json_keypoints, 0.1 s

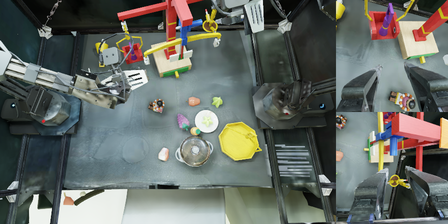R 136 -140 412, 29 56 -78, 83 26 50, 27. L 91 120 182, 73 -10 -68, 11 -96 26, 37. Camera -257 -3 828, 29 0 -96, -2 -100 0
{"right": {"points": [101.1, -207.4, 505.5, 116.4, -146.2, 400.7, 155.7, -134.1, 424.3]}, "left": {"points": [3.8, 132.1, 263.1, 94.7, 92.8, 189.6, 88.2, 147.4, 174.5]}}

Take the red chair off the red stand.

{"right": {"points": [101.1, -207.6, 505.5, 116.2, -146.6, 400.5, 155.8, -134.3, 424.3]}, "left": {"points": [20.4, 153.5, 271.3, 114.0, 104.4, 208.0, 117.6, 159.1, 195.7]}}
